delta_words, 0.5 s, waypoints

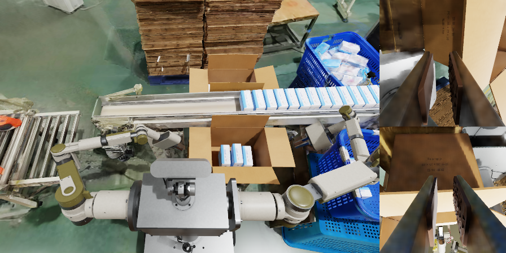R 612 1135 548, -66 74 -9, 5 -8 -100, 14. L -66 1137 537, 67 74 -1, 74 -67 -1, 13. Camera 1091, -2 86 52, 100 2 0

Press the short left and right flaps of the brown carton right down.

R left 4 down 26 away 2 tipaway 0 close 14 L right 5 down 25 away 2 close 13
